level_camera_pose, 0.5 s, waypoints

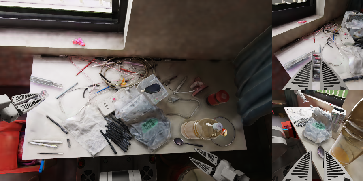R 426 916 -80, -63 61 48, 51 -14 85, 39. L -332 915 180, 58 65 50, 67 -3 -74, 22. Camera 1020, 14 96 25, 99 -15 0
R607729230437561548551486585039 L417729295558565550567497426022

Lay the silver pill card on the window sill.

R607729230437561548551487585040 L422719344536571561591485462011
